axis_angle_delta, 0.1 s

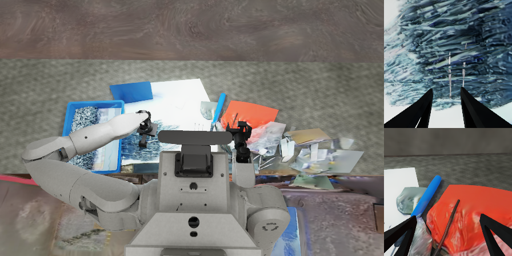R 448 -236 138, 93 2 -38, 2 -100 -1, 89. L 400 239 73, -1 0 -100, 14 99 0, 39. Camera -28 11 1285, 36 0 -93, 3 -100 1

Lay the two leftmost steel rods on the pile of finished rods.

right position: -0.1 -0.1 -0.2; gripper: 8.9
left position: 0.3 0.3 2.1; rotation: 0.18 -0.78 0.60 0.3; gripper: 4.0
